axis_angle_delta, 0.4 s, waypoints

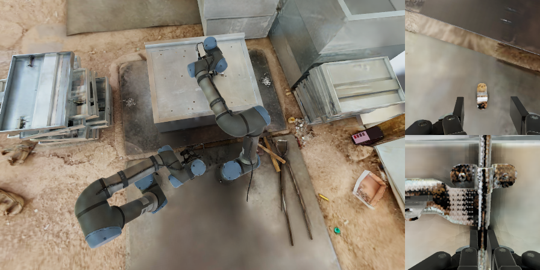R 692 -250 289, 7 -20 -98, 100 7 5, 11. L 109 -9 178, 34 16 -93, 41 -91 0, 48. Camera -109 -14 1374, 30 -9 -95, -11 -99 5

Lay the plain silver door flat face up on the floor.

right position: -0.3 0.1 3.5; rotation: 1.00 0.01 0.07 8.9; gripper: 0.0
left position: 0.0 0.0 0.0; gripper: 4.8
